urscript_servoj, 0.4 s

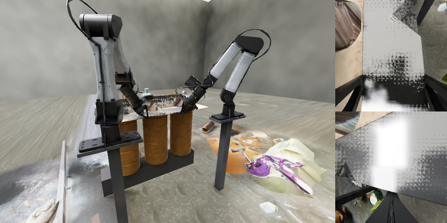R joints 47 70 14 3 -3 53, 177 -111 3, 39 48 -79, 1 -86 -51, 0. L joints -26 91 41 -22 28 63, 237 110 17, 5 -54 -84, -100 3 -8, 93. Camera -483 332 238, 85 -45 -28, -46 -89 -1
servoj([0.8134, 1.2154, 0.2526, 0.0515, -0.0473, 0.9230]) # right
rq_move(255) # right
servoj([-0.4474, 1.5962, 0.7212, -0.3767, 0.4808, 1.1026]) # left
rq_move(15) # left

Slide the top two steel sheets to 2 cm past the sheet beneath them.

servoj([0.8134, 1.2154, 0.2526, 0.0515, -0.0435, 0.9230]) # right
servoj([-0.4516, 1.5922, 0.7220, -0.3718, 0.4726, 1.0818]) # left
rq_move(0) # left
